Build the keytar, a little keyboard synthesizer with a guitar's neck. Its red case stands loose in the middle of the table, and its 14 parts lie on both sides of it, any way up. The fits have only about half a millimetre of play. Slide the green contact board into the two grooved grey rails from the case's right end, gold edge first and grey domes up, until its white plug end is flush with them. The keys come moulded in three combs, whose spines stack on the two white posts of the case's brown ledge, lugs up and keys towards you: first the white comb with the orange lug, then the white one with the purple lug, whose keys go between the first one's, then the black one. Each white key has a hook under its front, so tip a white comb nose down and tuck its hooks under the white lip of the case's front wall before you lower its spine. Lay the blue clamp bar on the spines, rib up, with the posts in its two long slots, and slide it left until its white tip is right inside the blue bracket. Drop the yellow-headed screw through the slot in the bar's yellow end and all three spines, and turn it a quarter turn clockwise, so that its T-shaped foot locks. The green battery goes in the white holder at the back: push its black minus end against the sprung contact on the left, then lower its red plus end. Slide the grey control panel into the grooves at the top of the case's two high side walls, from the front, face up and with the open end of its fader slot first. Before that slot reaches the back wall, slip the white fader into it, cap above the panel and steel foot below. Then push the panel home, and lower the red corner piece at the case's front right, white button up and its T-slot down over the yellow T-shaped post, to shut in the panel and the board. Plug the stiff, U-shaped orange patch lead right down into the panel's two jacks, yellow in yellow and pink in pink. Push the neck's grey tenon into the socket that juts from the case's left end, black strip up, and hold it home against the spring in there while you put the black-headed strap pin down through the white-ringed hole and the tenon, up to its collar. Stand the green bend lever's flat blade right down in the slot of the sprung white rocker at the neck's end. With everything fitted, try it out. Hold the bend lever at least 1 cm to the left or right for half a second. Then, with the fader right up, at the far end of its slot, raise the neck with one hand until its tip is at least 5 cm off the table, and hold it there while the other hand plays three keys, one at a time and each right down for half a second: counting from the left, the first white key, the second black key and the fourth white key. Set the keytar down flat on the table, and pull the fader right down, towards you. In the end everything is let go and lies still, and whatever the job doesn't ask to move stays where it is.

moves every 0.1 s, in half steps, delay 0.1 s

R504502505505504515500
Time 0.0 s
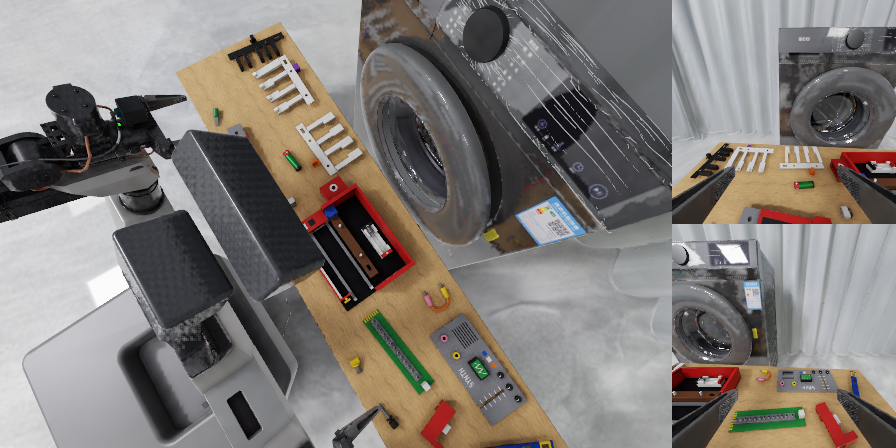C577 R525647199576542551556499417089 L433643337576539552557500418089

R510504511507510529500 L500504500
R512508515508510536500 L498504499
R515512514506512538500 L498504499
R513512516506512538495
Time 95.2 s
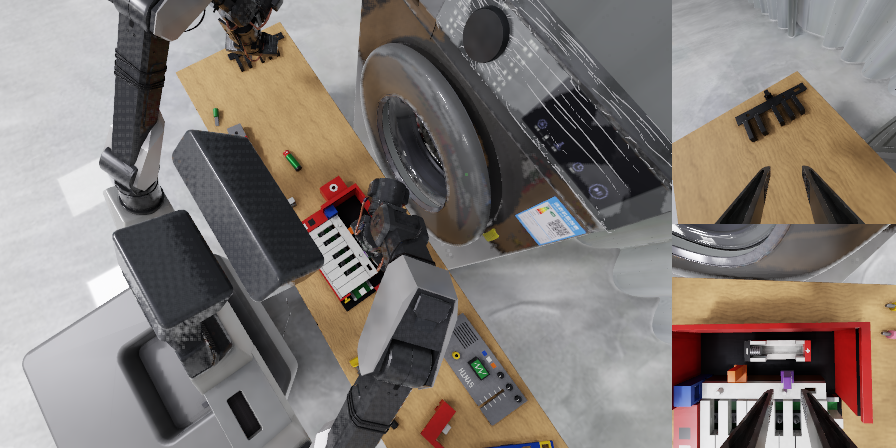C577 R519690280501600501556500417021 L448684406492593536600509500024

L482518572515466495500
L482518572514466497500
L482518567511468498500
L484518557509472497500
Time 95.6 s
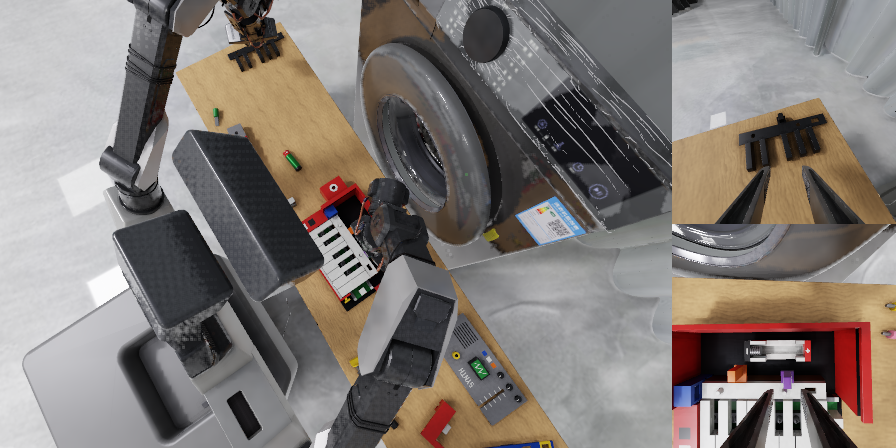C577 R519690280501600501556500417021 L445687420485589543597504525024

L488514544508478498500
L488514533504486501500
L490516527503490499500
L490516522503490499500
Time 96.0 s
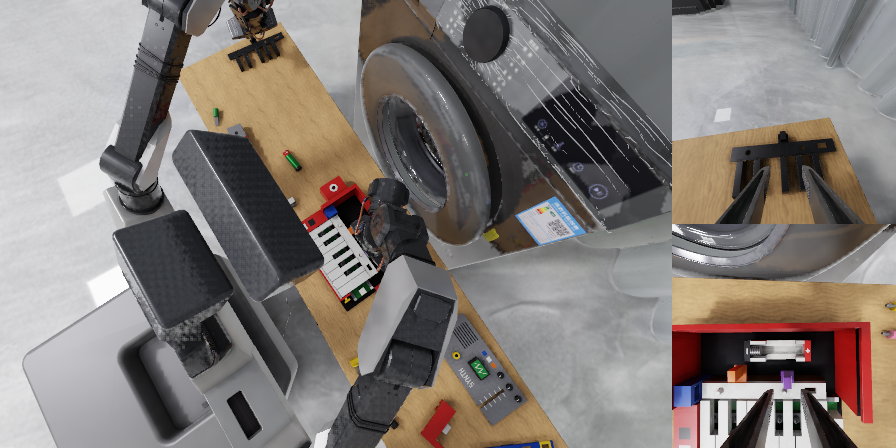C577 R519690280501600501556500417021 L443690429481587545592500539024

L491514518503492499500
L493510514
L493508514502494501500
L493508514503494499500
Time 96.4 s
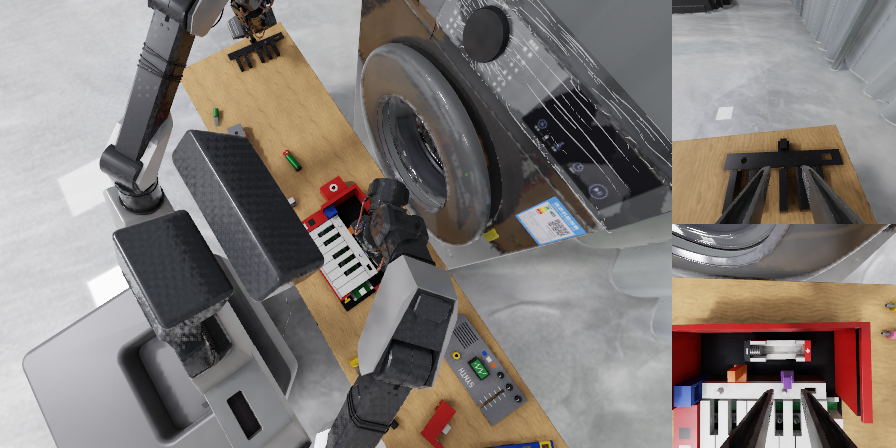C577 R519690280501600501556500417021 L442692432479587545591500542024

L494510513503496499500
L493508510
L497502508
L498500506
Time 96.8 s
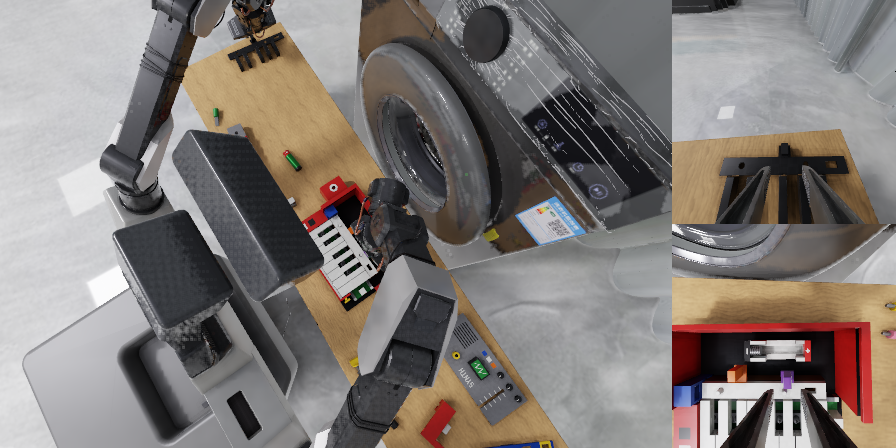C577 R519690280501600501556500417021 L441694433478587545590500544024

L499498504
hold
hold
hold
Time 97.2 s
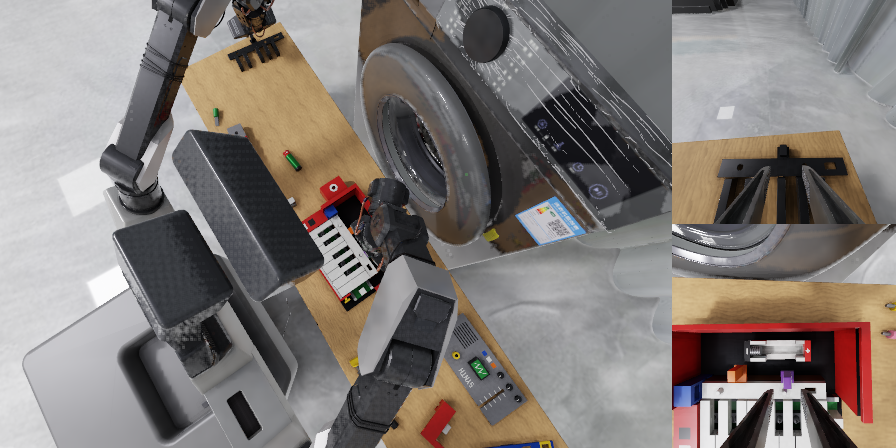C577 R519690280501600501556500417021 L441694434478586545590500544024

L493516510
L490530515
L487538516
L490534512498502503500
L495524511
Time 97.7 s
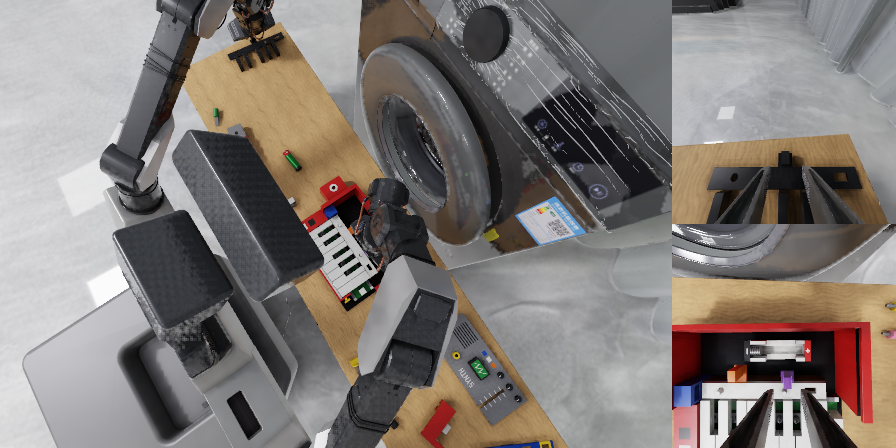C577 R519690280501600501556500417021 L439698436477586545589500545024

L498514506
L498510506
L499510509
L496512509
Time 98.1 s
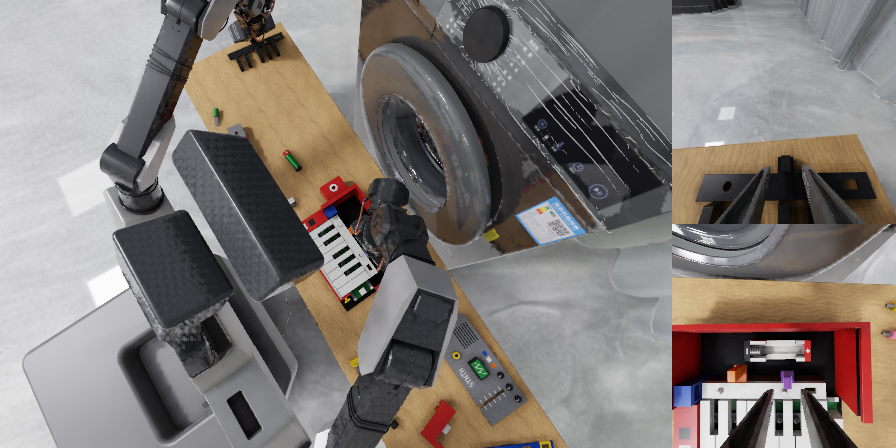C577 R519690280501600501556500417021 L439702438477586545590501544024

L497512508
L498510506
L498510506
L499506504499502497495
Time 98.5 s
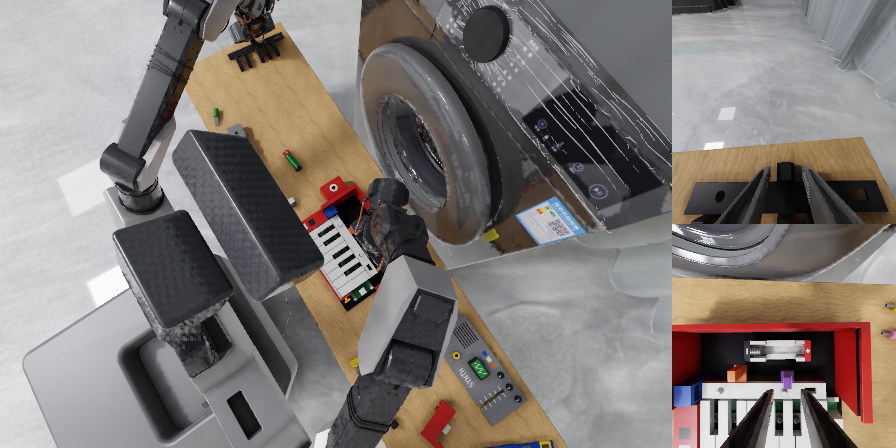C577 R519690280501600501556500417021 L438704439477586545590501545024

L499502502500500500495
hold
hold
hold
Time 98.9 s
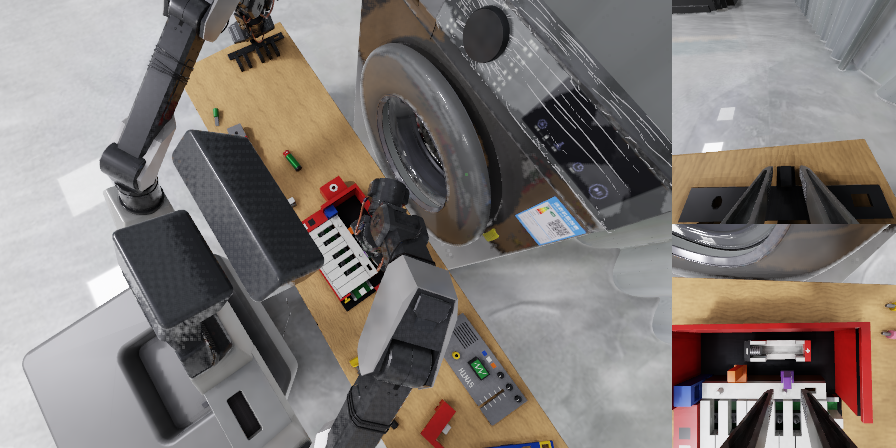C577 R519690280501600501556500417021 L438704439477586545590501544020

hold
L503502499498502499480
L503502499498502499480
L503500499500500500491
